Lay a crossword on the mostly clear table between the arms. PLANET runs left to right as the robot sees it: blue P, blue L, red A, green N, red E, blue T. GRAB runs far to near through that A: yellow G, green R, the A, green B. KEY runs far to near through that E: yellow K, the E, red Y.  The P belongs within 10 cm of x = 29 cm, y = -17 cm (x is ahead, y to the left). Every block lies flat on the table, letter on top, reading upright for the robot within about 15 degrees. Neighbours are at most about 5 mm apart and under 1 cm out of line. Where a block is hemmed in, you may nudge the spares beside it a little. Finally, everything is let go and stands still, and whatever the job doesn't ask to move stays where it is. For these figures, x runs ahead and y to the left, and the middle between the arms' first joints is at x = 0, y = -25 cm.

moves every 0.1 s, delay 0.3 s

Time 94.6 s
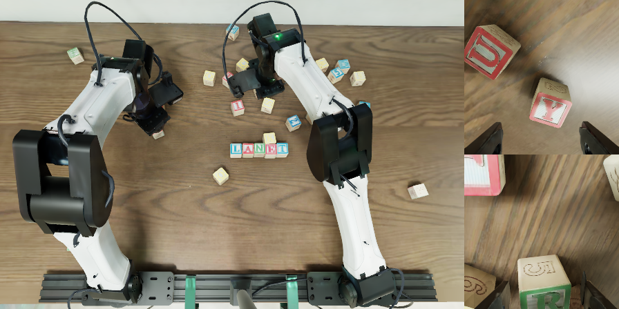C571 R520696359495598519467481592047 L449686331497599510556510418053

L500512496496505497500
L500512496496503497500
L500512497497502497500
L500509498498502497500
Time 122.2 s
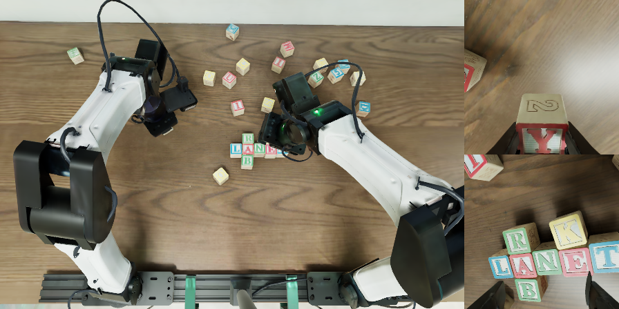C571 R523678319475594522591530473053 L461680326500600509558507419029

R523501514493514498500 L539490484501482498490
R517501510495511499500 L529490488501485498490
R517501510495511498500 L527490488501484498490
R520501511494512498500 L530490488501483498490
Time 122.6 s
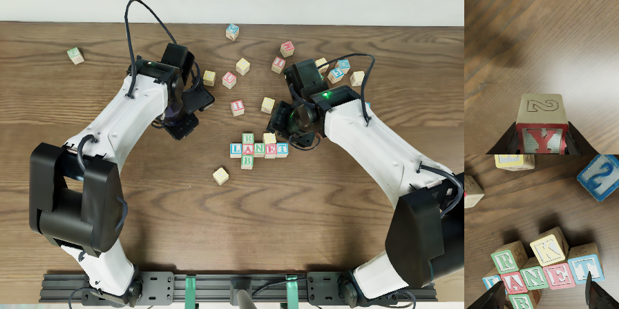C571 R530678324479596519588527461053 L473679323501600509569506428029

R525502515493515497500 L538490486501482498490
R520502510495512497500 L529490490501486498490
R519502510495512496500 L529490493502484498490
R522501511495513496500 L534490494502483498490
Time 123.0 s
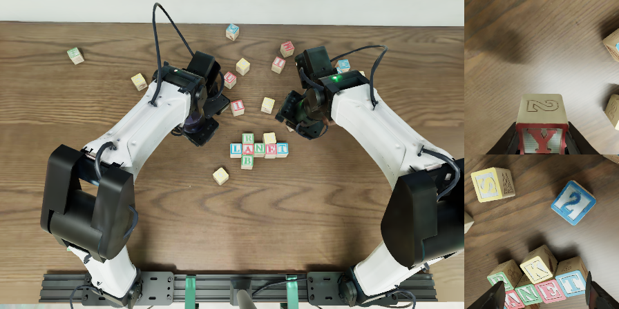C571 R536678329481597516583524450053 L483679318501600507578503438029

R527502516494515495500 L542490493501481497490
R522502510495512495500 L532493495501485498490
R521506511496512495500 L530496495500484498490
R523508511495513494500 L534496493500483498490
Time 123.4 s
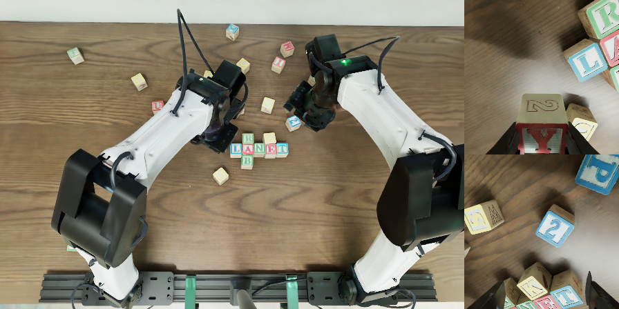C571 R542678334484598513577520439053 L493678314502600507586502450029

R528511514494516494500 L543495491500482498490
R523510509495513494500 L533495493500486499490
R519512507496513494500 L532497494500485498490
R516514505496513494500 L533499494500484498490
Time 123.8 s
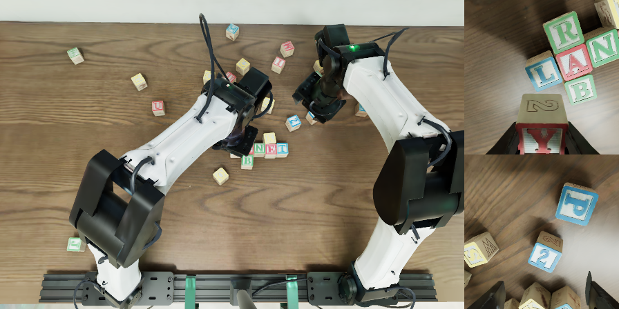C571 R548680339489599510569515430053 L504678310502600506593500462029

R517517505495513494500 L536500492500484498490
R517517503495513494500 L533500491500486498490
R513510500496509494500 L526502494500486498490
R508504498497506495500 L520504497500487499490
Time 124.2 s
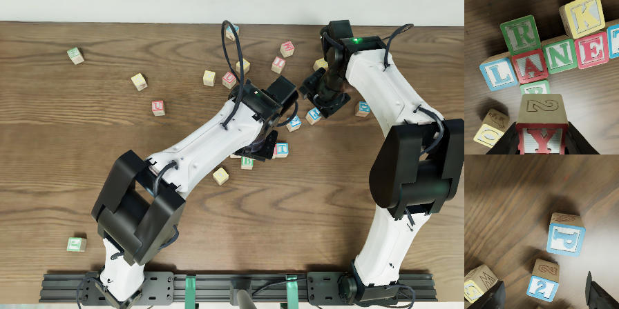C571 R553684343492599509561511422053 L514679307502600505597499475029

R506501497498504496500 L516505498500489499490
R505502497499503497500 L514504498500491499490
R505503496498502497500 L513502499500493498490
R505503494498502497500 L514501500501494498490
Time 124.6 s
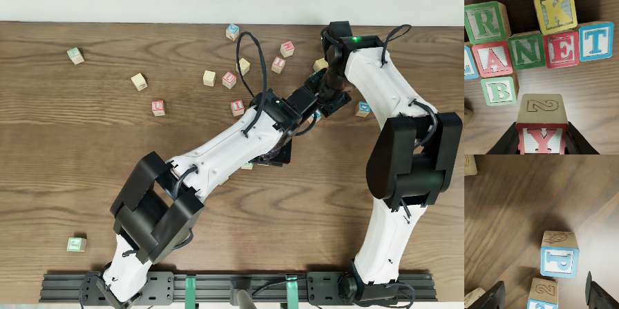C571 R555686344495600507557509418053 L520681304502600504599499488029

R504503496498502497500 L515501500501495498490
R503503496 L516501501501495498490
R501503497 L515500501502496498490
R500502498 L512499502502497498490
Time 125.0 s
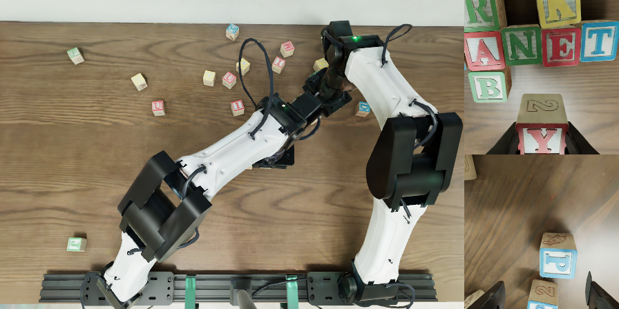C571 R556686344497600507556507417053 L521683303501600503600499495029

R499502498 L510497502502499498490
R499502498 L508497503
R499501499 L508497503
R499502498 L508497503
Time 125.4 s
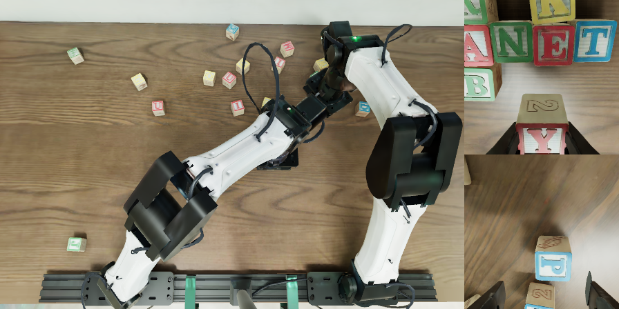C571 R556686344498600506555506417053 L523684303501600502600499498029

L508497503
L507497502
L504498501
L502500501
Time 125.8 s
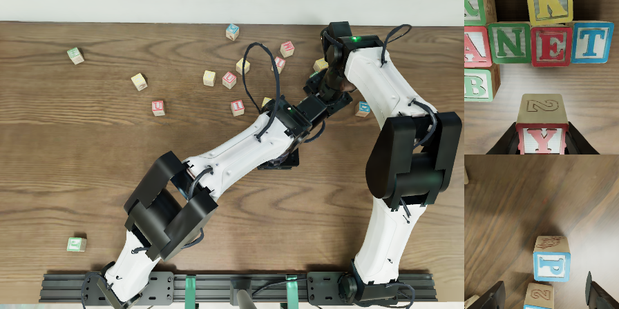C571 R557686343498600506555506417053 L524684303502600503600498498029

hold
hold
hold
hold
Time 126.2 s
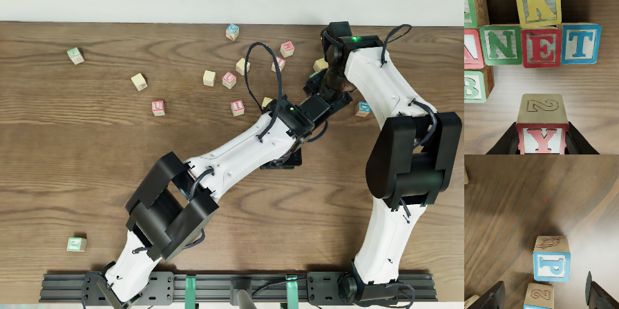C571 R557686343498600506555506417053 L525684303502600504600498498029

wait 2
R499507501499499500500 L500509502499499501490
R499513501 L499517504498499502490
R499517500497499500500 L498521504497499503490
R500517500 L497519504497499503490
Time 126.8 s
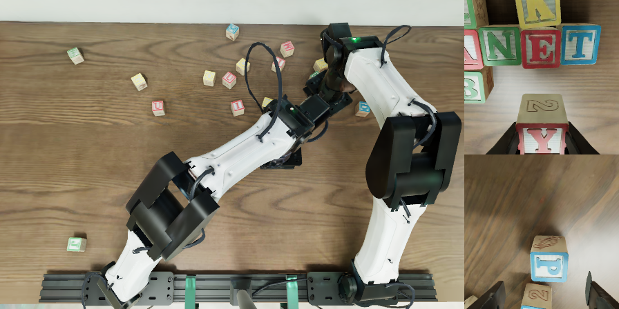C571 R557687343498600505555505416053 L525684304503600504600497498029

R500514502 L498514506
R500510503500499501500 L498510506499499501490
R499509502 L497508506
R499509501499499500500 L496508506499499501490
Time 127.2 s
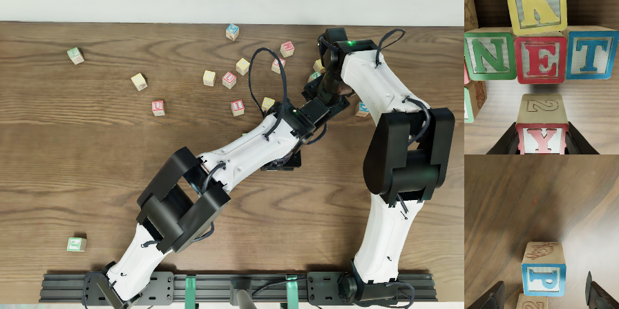C571 R557692342499600502555502416053 L526691304499600501600501498029

R498507501 L495506505
R499507501 L495505508
R500506502 L495504510499499501490
R500506502500499501500 L495504510
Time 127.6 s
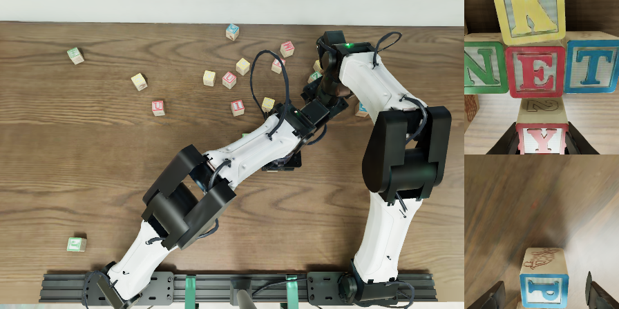C571 R557694342499600501555501416053 L526693304499600500600501498029

R500505501 L493503507
R499504501 L492502504
R498503502 L493501503
R498503502 L493501503
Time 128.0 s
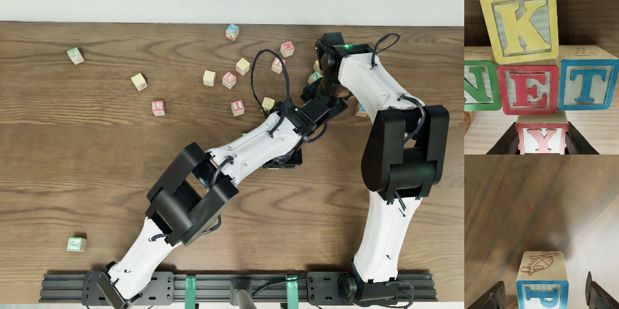C571 R557695342499600500555501416053 L527694306499600501600501499029

R498503502 L492501503
R499502502 L493501503
R499501501 L495501501
L498501499
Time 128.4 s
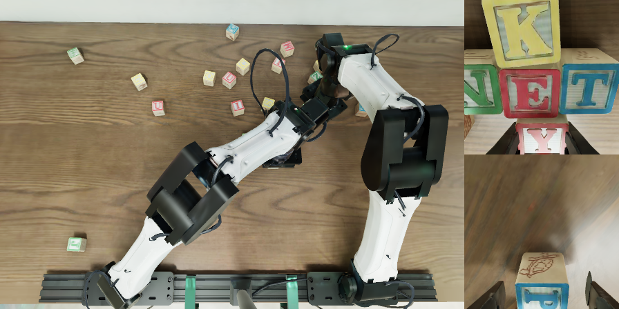C571 R557696342499600500555501417053 L526694307499600501600501499029

hold
hold
hold
hold
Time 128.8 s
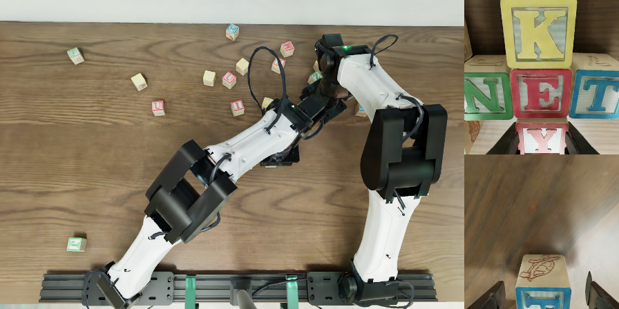C571 R556696342498600500556501417053 L525694308499600500600501499029

hold
R500499501500500500468 L500500499500500500518
R500499501500500500468 L500500499500500500518
R500499501500500500485 L500500499500500500512
R500499502500500500492
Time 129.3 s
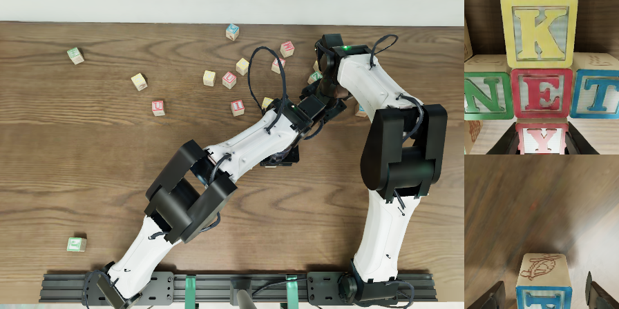C571 R556696342498600500556501417036 L525695308498600500600502499034

R500499502500500500492
R500499502500500500492
R500484502503500500490 L500488500501500499500
R500469502506500500490 L500476500502500498500
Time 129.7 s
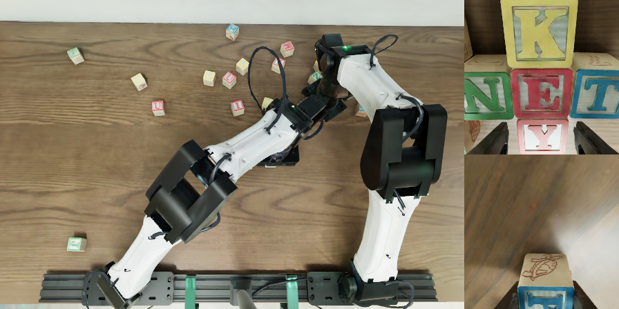C571 R556696342498600500556501417030 L525695308498600500600502499046

R500453502509500500490 L501463501504500495500
R500437504513500501490 L505451504507500492500
R499444505512477500490 L497447511510505490508
R500460504509455497490 L487452517510510490508
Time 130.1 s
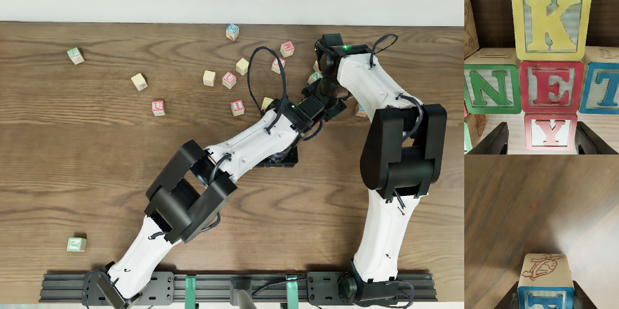C571 R556695342498600500556501417030 L524694306496600498600504499046

R500478502505444495490 L473467522508513493500
R500484501504441495490 L465481526507513495500
R500484501504444495490 L463488524506514496500
R501484501504444495490 L464488522506515496500
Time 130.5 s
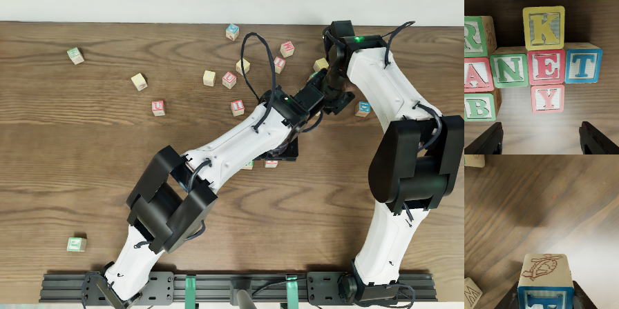C571 R556684342497600507578506438030 L521681310505600506600496493053

R501484500504444495490 L465486523507515496500
R501484500504445495490 L467485523507515495500
R501484500504446495490 L466486523507515496500
R502484500504445495490 L466487523507515496500
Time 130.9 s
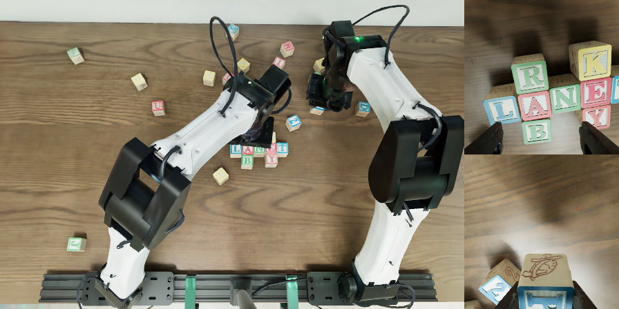C571 R555684342498600506599503489030 L508682319508599509598494482053

R502484500504446495490 L467487522508515496500
R495481496503456496490 L467487522508516495500
R488478493503466497490 L467487522509516495500
R482475493503474498490 L468487523509516496500
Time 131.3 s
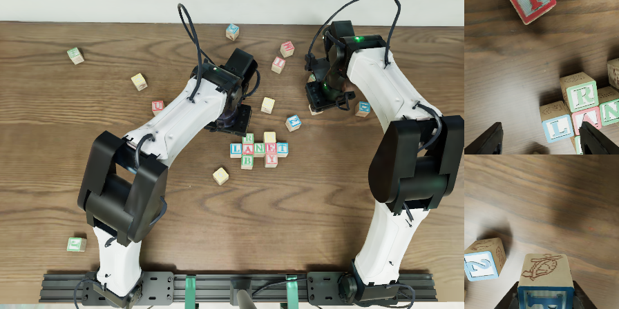C571 R555684341498600505591499541030 L496681327511599511595492471053

R470475490504478499490 L468487521509515496500
R459476488505480500490 L470486522509515496500
R455477485505481500490 L470487523509515496500
R469481485504487500490 L481488518508512497500
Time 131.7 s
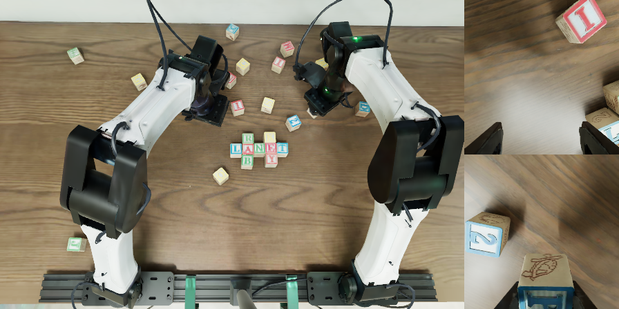C571 R552684338499600502575499566030 L484681335516598515591491460053

R471486482502488499490 L482488521508512497500
R469488480502487499490 L479488526509512497500
R461487478502484499490 L472490530509513496500
R470486482502488500490 L478495521507510497500
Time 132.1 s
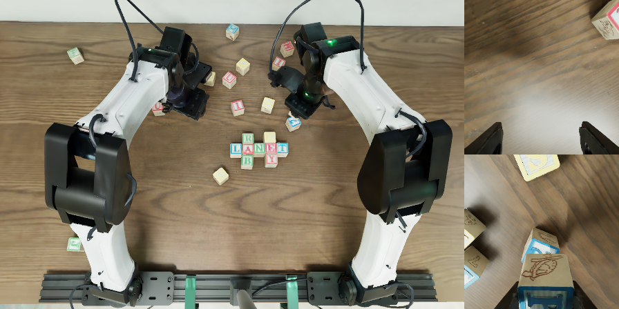C571 R540681335498600504563498577030 L475680340519597517586492450053

R471486483503488500490 L480496520506511497500
R470486481503487500490 L479494522507512497500
R462486478502485499490 L474494526508513497500
R470486482502488500490 L478494520507510498500
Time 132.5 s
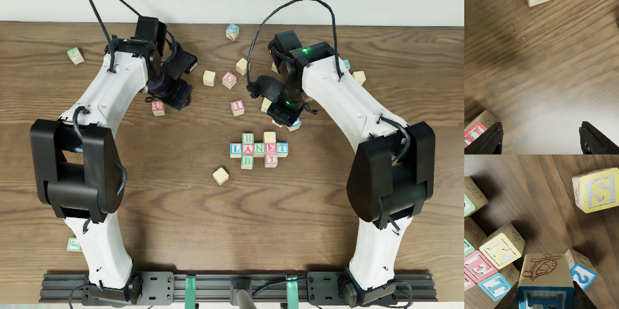C571 R529682330498600503552498585030 L465679347523595521582493443053

R471486484503488500490 L479494520507510498500
R469486485503487500490 L478494522507512498500
R462486483503485500490 L473494526508512497500
R468485488503488501490 L478495519507510498500
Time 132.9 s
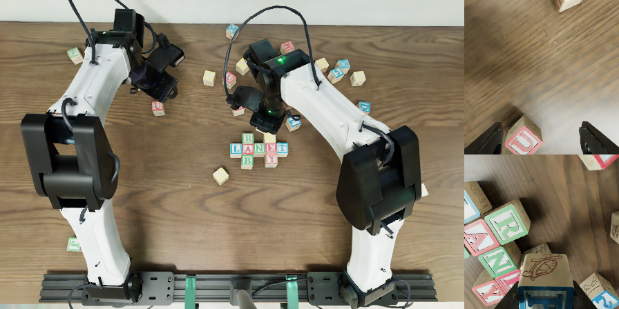C571 R518682325498600502539499592030 L457679353526594523576495436053

R468490489503488501490 L478497519508510498500
R469495488502488500490 L479497521508511498500
R466499486501487499490 L478499522508511497500
R468501486501488499490 L477500519507509497500
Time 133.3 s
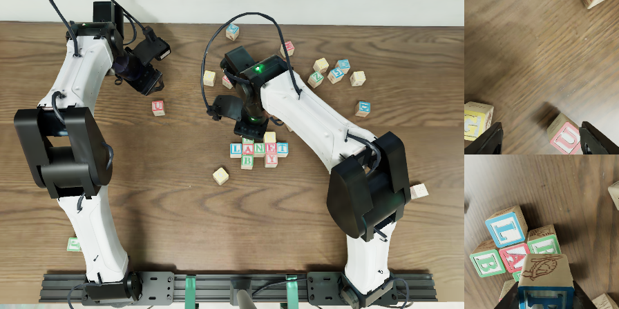C571 R508679320497600503527497596030 L448680359528592526571498429053

R476503489501489499490 L483502516507509498500
R483504493501491500490 L489502514507509498500
R486504494501492500490 L494502511506508498500
R487504495501492500490 L495502509505507498500
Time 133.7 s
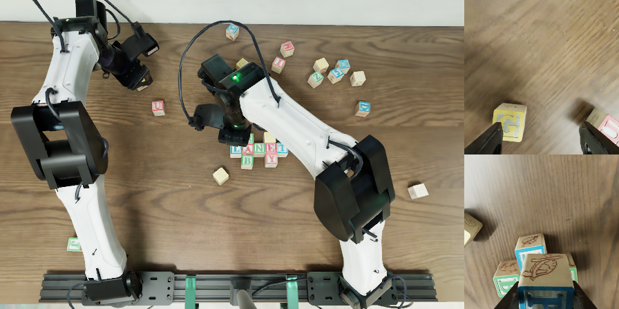C571 R498681316497600503514498599030 L440682365531591528565501424053

R487503496502493500490 L494500508505505498500
R487502496502493500490 L494499508505504498500
R487501497502494500490 L494499509505504498500
R488502497502494501490 L494500510505504498500
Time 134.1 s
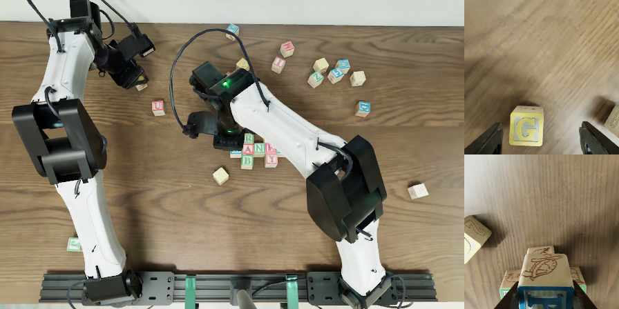C571 R496683314498600502507499600030 L438684366533590528560503420053

R489501498502495501490 L495500509505503498500
R492499497502496500490 L497498507504502498500
R494499497501497500490 L498496506504502498500
R494498498 L499495506504501498500
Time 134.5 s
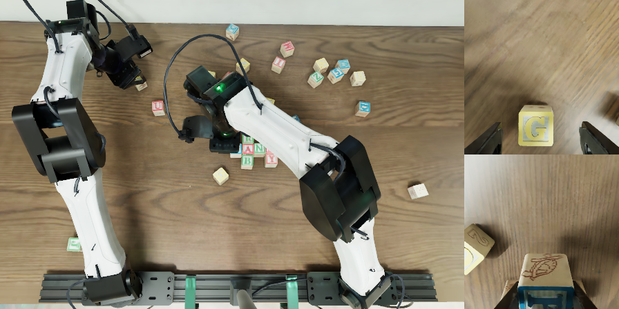C571 R493685313497600502503498600030 L436686367534589529557504418053

R495498498 L499495506503501498500
R495498498 L499496506503501498500
R495497499 L499496506503501498500
R496497499 L499497504
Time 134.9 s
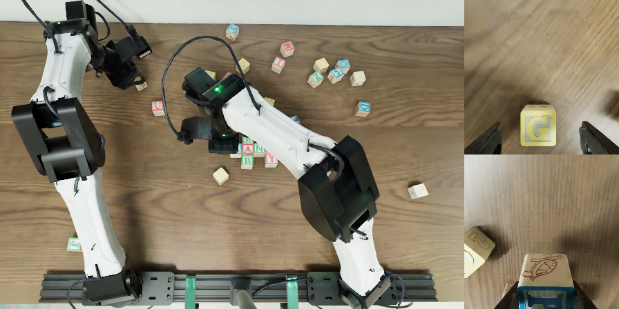C571 R493685313498600502501498600030 L436686368535589529557505418053

R497497500 L500498503
R498497501 L500498502
R499498501
R500498501
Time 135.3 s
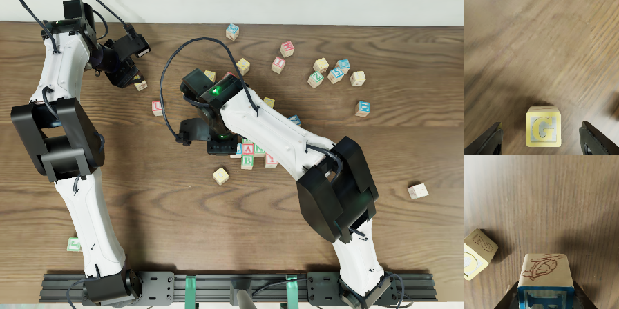C571 R492685312498600502500498600030 L436685369536588531556506417053

R500498501
hold
R500498500
R500498500
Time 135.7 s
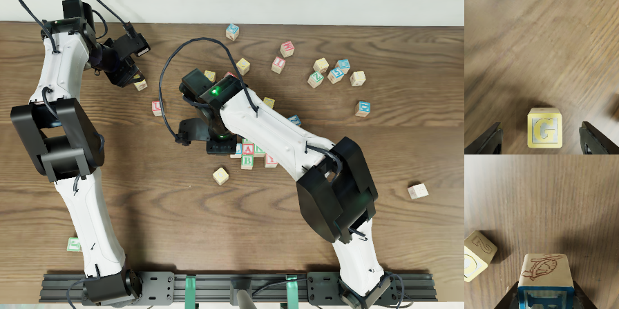C571 R492685313498600503500497600030 L436685369537588531556506417053

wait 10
R501508502499500499490 L500509501499500500500
R501516503498500498490 L501516501498500500500
R502520503498500497490 L501518500497500500500
R503526502497500497490 L501517498497500500500
R506530501496500496490 L501512499
R507529499495500496490 L501509499498500500500
R509528498495501496490 L502511496497500500500
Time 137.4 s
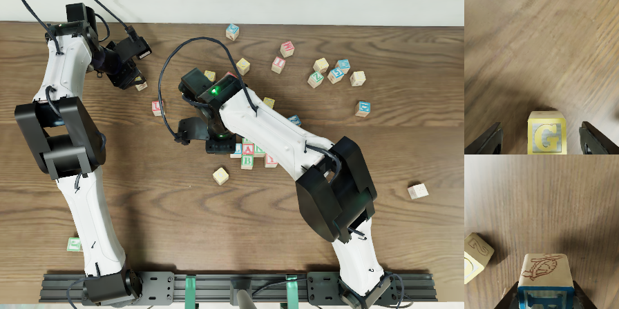C571 R491686314497600503500497600030 L436690369537588529556504417053

R509526498495501496490 L502511496497500500500
R512524497495501496490 L502510495497500500500
R514524497495501496490 L502510494497500500500
R516523496495501496490 L502510494497500500500
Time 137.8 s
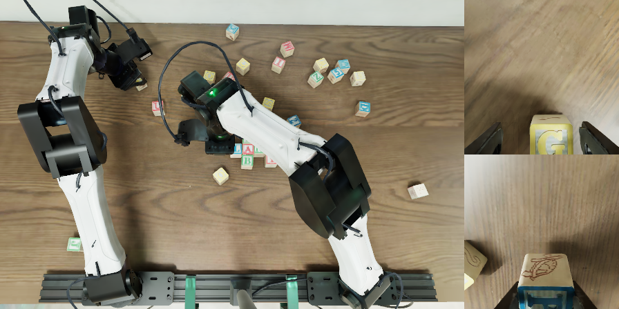C571 R491689314498600503499497600030 L436692370537588530556504417053

R518524494495501495490 L502510494497500500500
R518523494495501495490 L502510493496500500500
R516520496495501496490 L502510493496500500500
R515517497496501496490 L502510493496500500500
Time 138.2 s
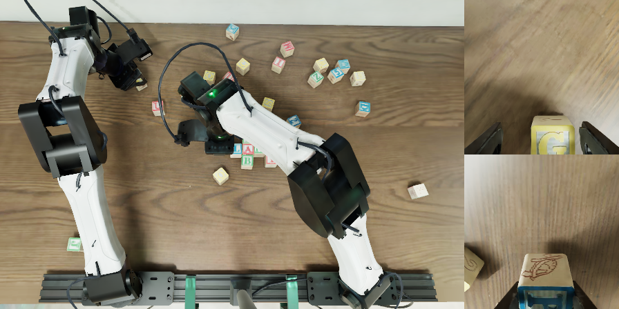C571 R491691314498600502499497600030 L435692371537588530556505417053

R514517498496502496490 L502508493497500500500
R514517497496502496490 L502507494497500500500
R514517497496502497490 L502506494
R512516497496502497490 L502502497
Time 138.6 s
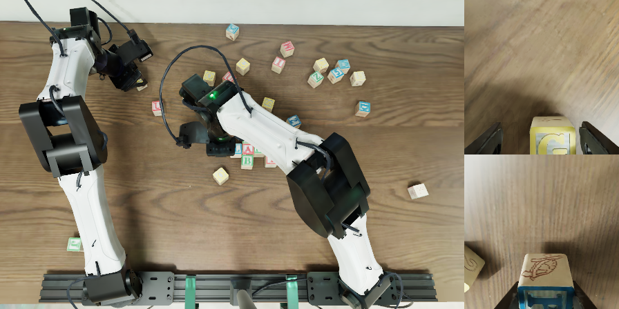C571 R492691314499600502498498600030 L436693370537588530556504417053

R508511498497501498490 L501502497
R503507498 L501501498
R501504498 L501501498
R500502499
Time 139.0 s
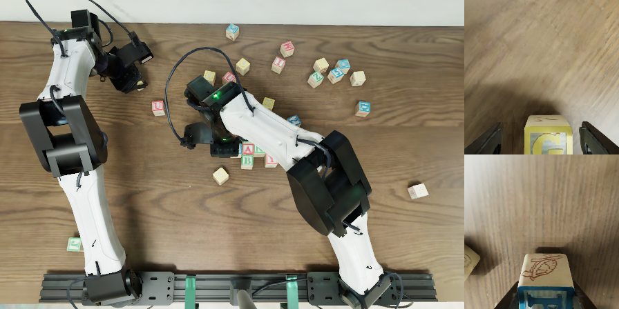C571 R495694313501600500500500600030 L436694369537588528556503417053

hold
L500498501
L500498501
L500498501
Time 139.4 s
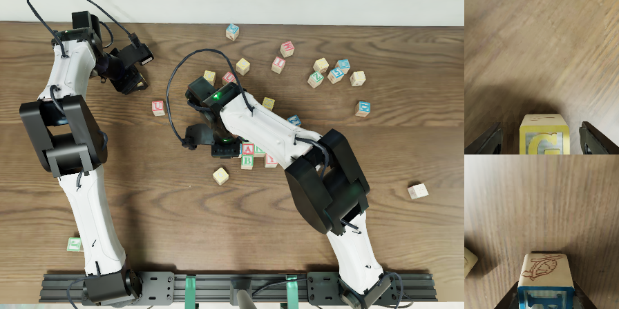C571 R495695313502600499500501600030 L436695369537589527556502417053

L500498501
L500497501
L500498501
L500498501
L500498501
L500498501
L500498501
L500498501
L500498501
L500498501
R500500500500500500517 L500498501501500500467
R500500500500500500517 L500498501500500500467
R500500500500500500511 L500498501500500500484
L500498501501500500492
L499498502501500500492
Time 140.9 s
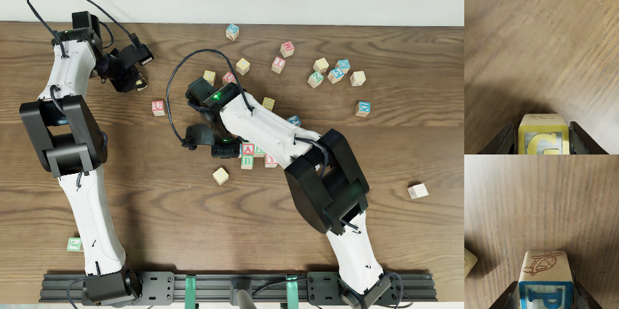C571 R495695313502600499500501600045 L436695369537589527556502417029

L500498501501499500492
R500488500501500501500 L500483502503500500490
R500475500503500502500 L500469501504500501490
R499463502505500504500 L500454501507500501490
R497450504508500507500 L499439504510500502490
R506446505508500507500 L510443500508493502490
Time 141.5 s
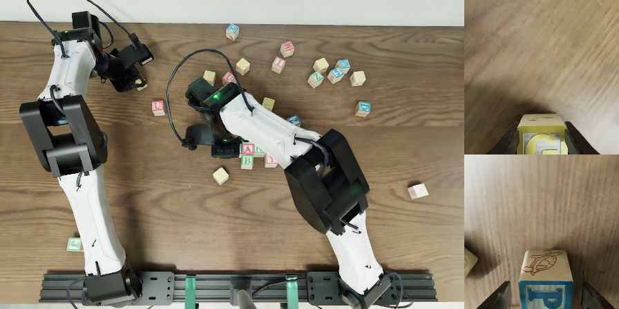C571 R496695313502600498500502600045 L436695368537589527556501417029

R517450505507500506500 L521457494504486501490
R530466503504500503500 L533477486499483500490
R536478501 L542491480496483499490
R538483499501499501500 L542498478495483499490
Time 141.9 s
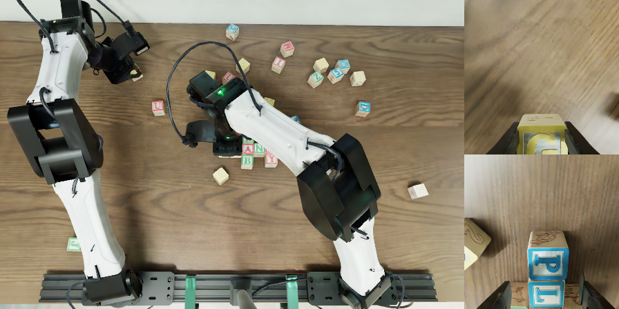C571 R498685313499600502500498600045 L437679369534587536560509421029

R526482500502498502500 L527498483496486499490
R524481501503498503500 L525494485498485499490
R527482500503498503500 L528493485499485500490
R533483501503498503500 L534493481499483500490
